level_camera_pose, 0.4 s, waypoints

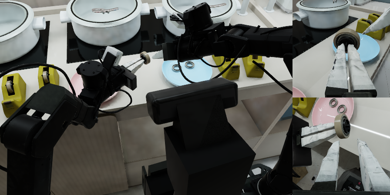R 35 459 545, -70 57 43, 71 45 55, 28. L -20 483 549, 65 0 76, 76 0 -65, 4. Camera 658, 0 77 64, 100 0 0
R509615386430557543571545555028 L495621387565500576576500435004

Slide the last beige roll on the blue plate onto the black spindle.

R506614384447562558579510561027 L495621387565500576576500435000
